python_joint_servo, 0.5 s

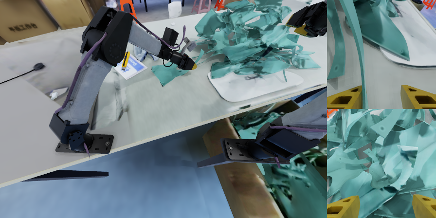R joints -35 108 88 -22 -35 -1, 472 -525 200, 83 12 -55, -11 -92 -36, 53. L joints -34 147 106 2 55 8, 422 -134 42, -8 -93 -36, -92 -7 39, 33. Camera -87 1 415, 52 4 -85, 4 -100 -2
right.servo_j([-0.608, 1.891, 1.544, -0.379, -0.610, -0.020])
right.gripper.move(0.053)
left.servo_j([-0.591, 2.558, 1.845, 0.043, 0.961, 0.148])
left.gripper.move(0.033)

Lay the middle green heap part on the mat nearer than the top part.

right.servo_j([-0.640, 1.953, 1.580, -0.326, -0.618, -0.091])
left.servo_j([-0.591, 2.556, 1.848, 0.046, 0.955, 0.144])
left.gripper.move(0.034)
